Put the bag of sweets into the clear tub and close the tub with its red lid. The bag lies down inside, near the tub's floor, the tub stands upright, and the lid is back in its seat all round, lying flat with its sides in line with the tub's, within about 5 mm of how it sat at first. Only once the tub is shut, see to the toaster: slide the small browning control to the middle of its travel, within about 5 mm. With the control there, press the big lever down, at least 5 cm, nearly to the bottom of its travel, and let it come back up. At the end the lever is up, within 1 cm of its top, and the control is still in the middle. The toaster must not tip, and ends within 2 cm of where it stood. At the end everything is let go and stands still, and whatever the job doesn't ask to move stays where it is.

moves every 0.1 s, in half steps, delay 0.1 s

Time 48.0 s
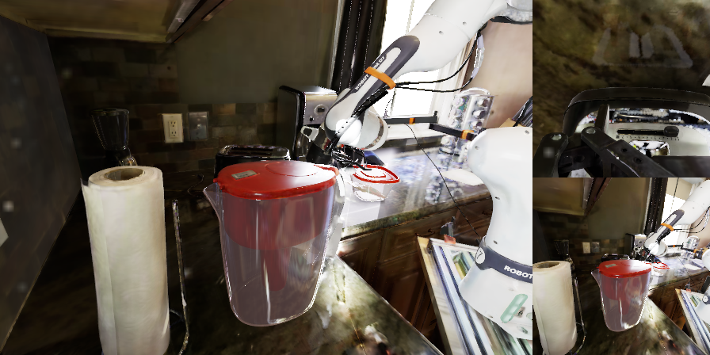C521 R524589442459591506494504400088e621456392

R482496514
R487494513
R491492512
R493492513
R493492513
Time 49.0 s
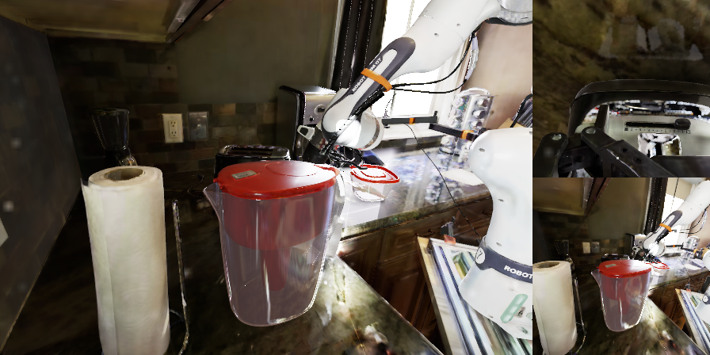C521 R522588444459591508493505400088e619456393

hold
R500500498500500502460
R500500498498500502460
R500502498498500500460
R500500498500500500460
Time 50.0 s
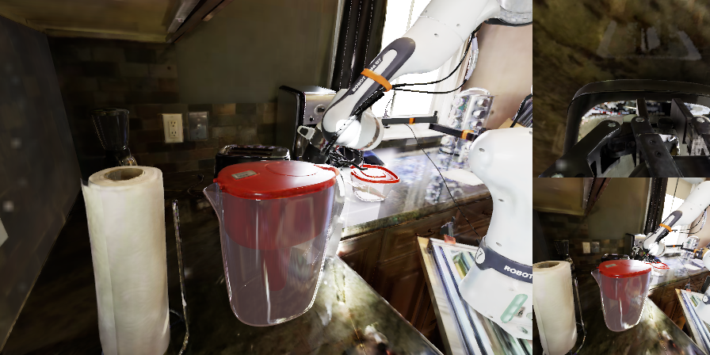C521 R522589444458591507493505400022e619457394

R500500502500500500491
hold
hold
hold
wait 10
R500498500500500500533
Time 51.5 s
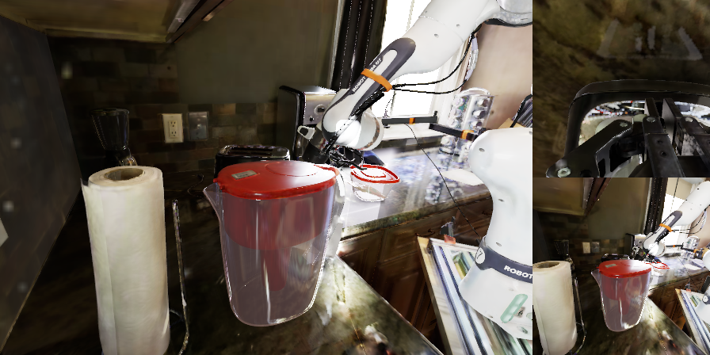C521 R522589444458591507493505400012e620457394

R500498500500500500533
R500498498500500500531
R501500496500500500522
R501500496500500500512
R501500496
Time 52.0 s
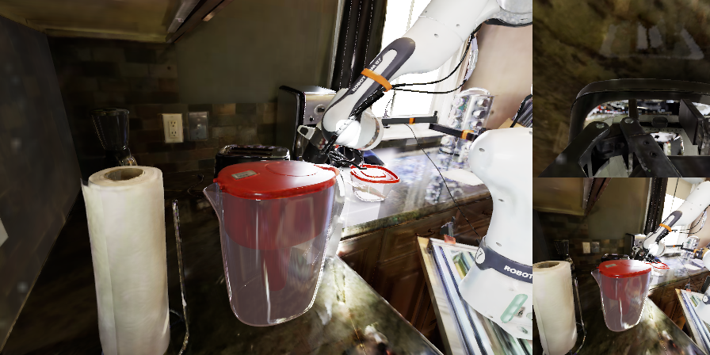C521 R522588445458591508492505400044e620457394

R512496494
R524490493
R539482492
R551480493
R574470492
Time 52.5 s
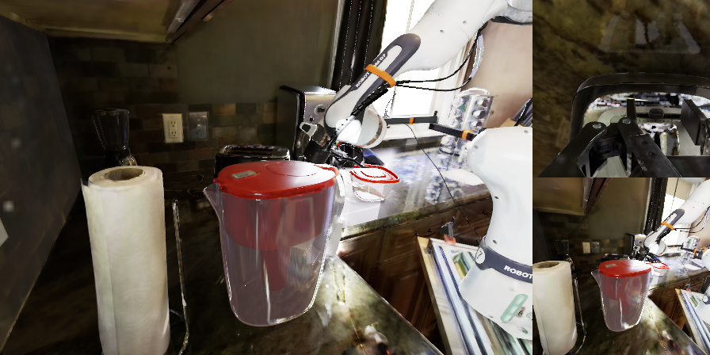C521 R523585444456590508491505400045e623456392

R572446491498498489460
R566418490495496485460e603484441
R549392491492498482460e607490444
R537370492490500479468e606494450
R515374499489502483478
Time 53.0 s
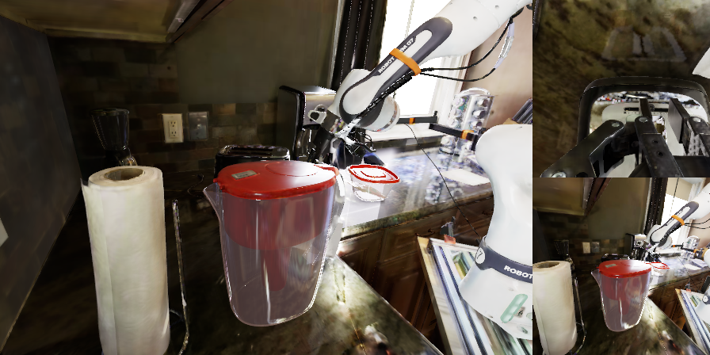C521 R530577443461592507493504400023e633453385

R498398500491502486487
R476444497492500488500
R458482497494500488500
R458508497496500489500
R460520497496502489500
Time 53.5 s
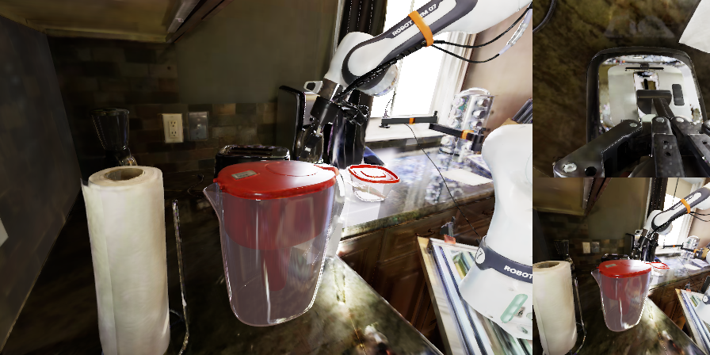C521 R528557444465594503493501400000e641453381

R472522498496502491500
R484518498495502493500
R494514499495502495500
R498510498495502495500
R499510496495502497500
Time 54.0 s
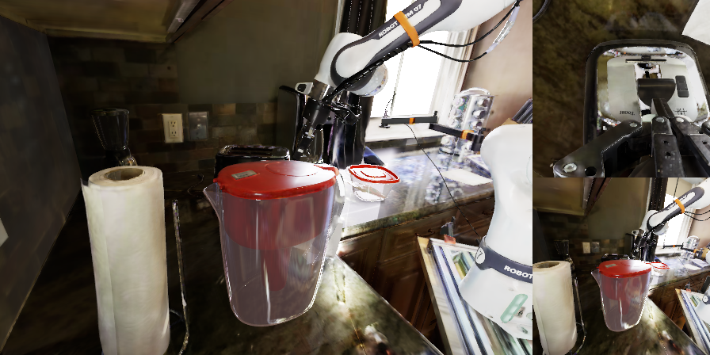C521 R523558445468595504493502400000e635452381

R501510494495502497500
R499510494
R499508496
R498504498
hold
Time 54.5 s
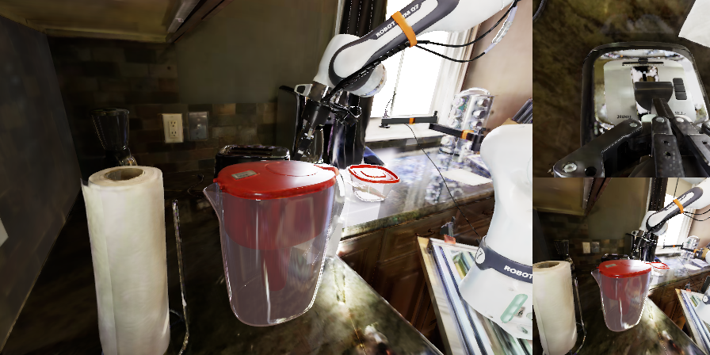C521 R523559444469595502492500400000e634452381

hold
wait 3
R500510500
R500520500
R500544500502498500500
R500562500
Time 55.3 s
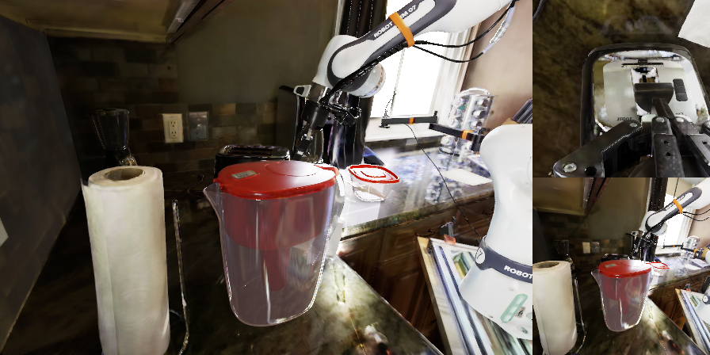C521 R523560444470595501491498400000e632452381

R500556502504496501500
R499558504506496501500
R499554506506496501500
R501556504506496501500
R503554503506496501500
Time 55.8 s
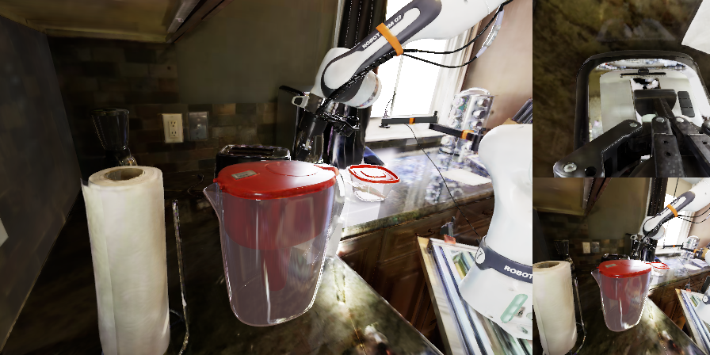C521 R523568444470595500492498400000e626452381

R505550503506496501500
R505544503506498501500
R507540504506498501500
R507538504506498499500
R507538504506496499500
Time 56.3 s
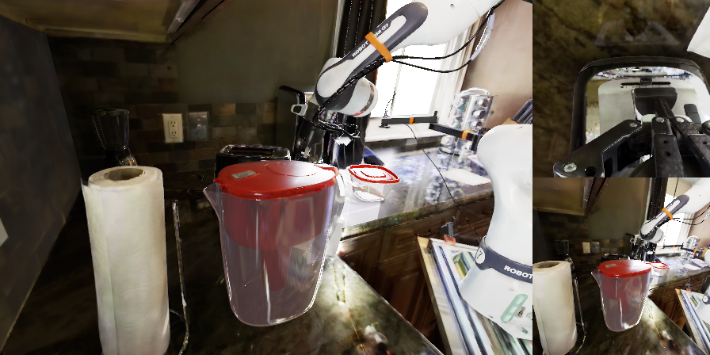C521 R522573444469595500493497400000e621453380

R507538504506496499500
R507532504506498499500
R507526504506498499500
R509520504506498499500
R509518504506498501500
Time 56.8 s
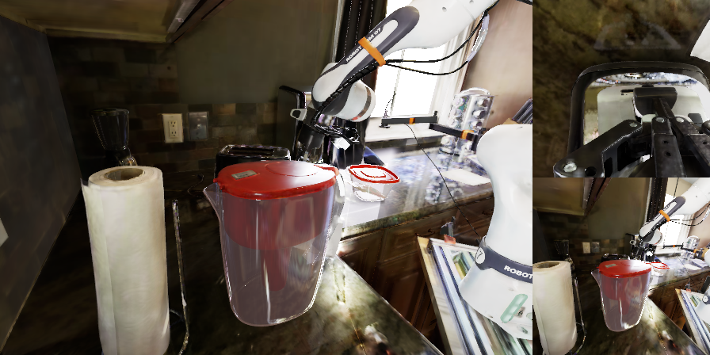C521 R522576444470595500493498400000e618453380

R509516504506498501500
R509516504506498501500
R510516502
R510512502
R508508500
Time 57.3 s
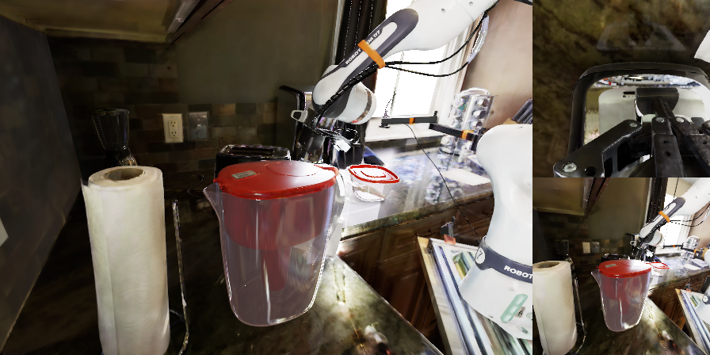C521 R522578444469595502494500400000e617453379

R506504499
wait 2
R502488498
R502476498
R504448499
R504418499
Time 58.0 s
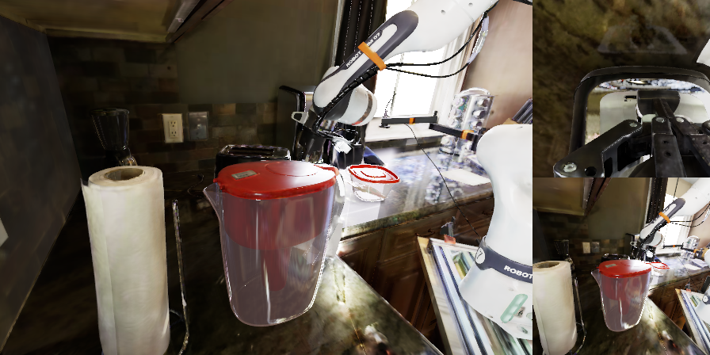C521 R523578444470595503495501400000e618453379

R505394497
R506378493495502503500
R522380495495504503540
R540386497496504501540
R556404496496504499540
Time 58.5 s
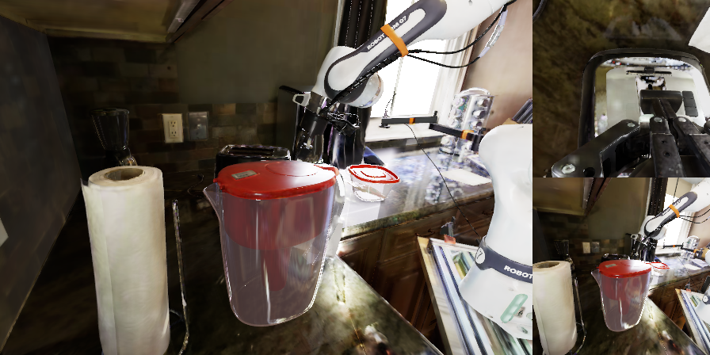C521 R524564445469595503495502400008e630452381

R566416498496504499540
R556430498498504500540
R546444496500504500540
R532458493500504498540
R522468493500504498540
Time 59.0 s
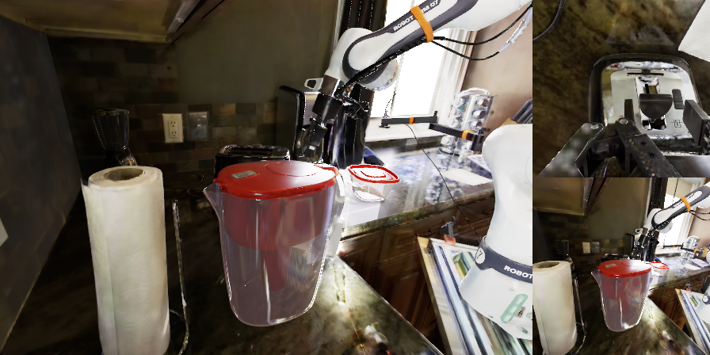C521 R531555445468595501496500400053e643453381

R515474495500504498531
R515476497500504498522
R515476499501504496513
R514474501
R510476500
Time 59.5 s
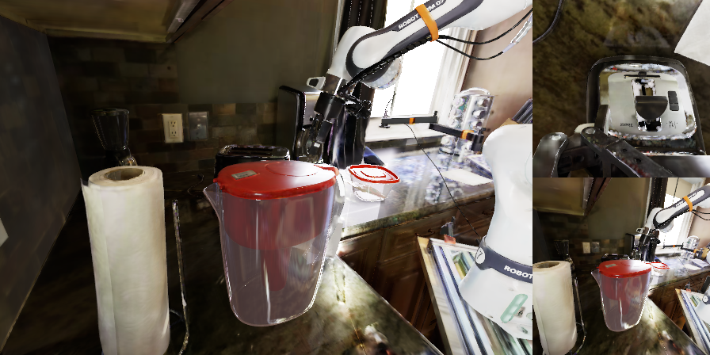C521 R533554445469595501496500400088e645453380

R506480501
R503486503
R499494504
R497500503
R497504503
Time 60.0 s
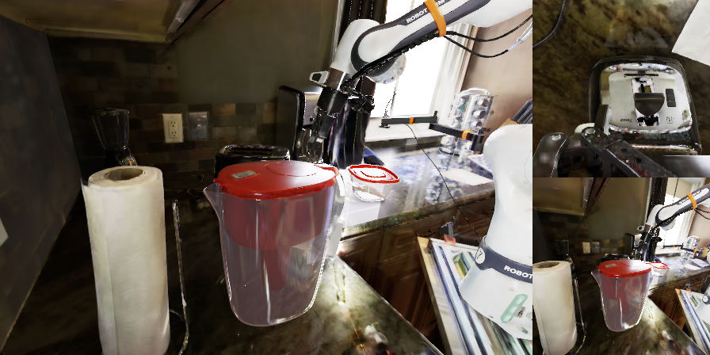C521 R534551444469595502494500400088e649454379

R497504503
R497506503
R497504503
R497504503
R497502503
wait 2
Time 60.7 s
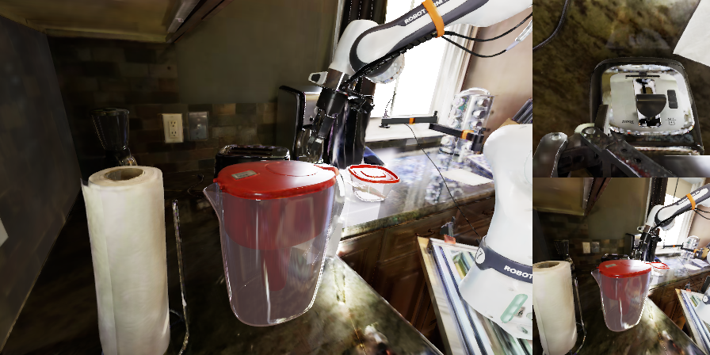C521 R534551445470595502494500400088e648453379

hold
hold
hold
hold
hold
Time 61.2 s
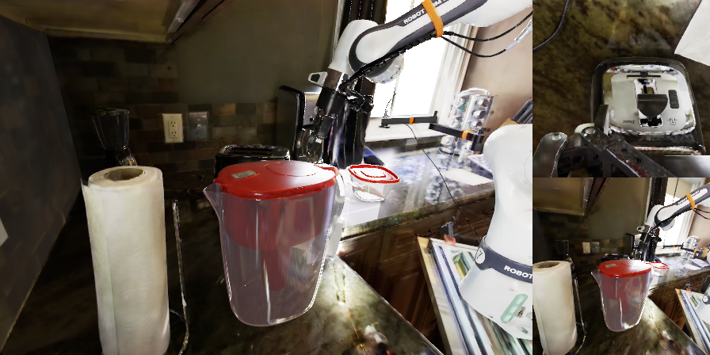C521 R534551445470595502494500400088e648453379

hold
hold
hold
hold
hold
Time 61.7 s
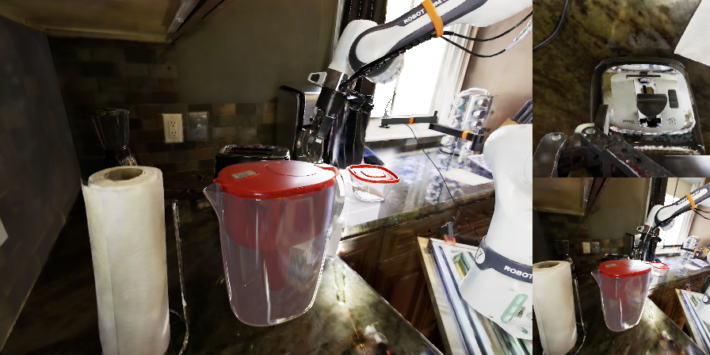C521 R534551445470595502494500400088e648453379

hold
hold
hold
hold
hold
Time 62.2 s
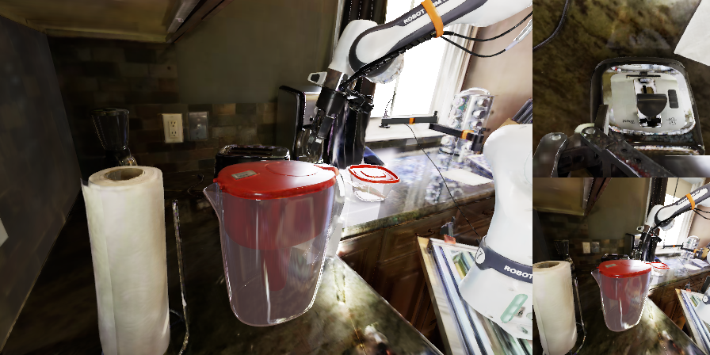C521 R534551445470595502494500400088e648453379

done
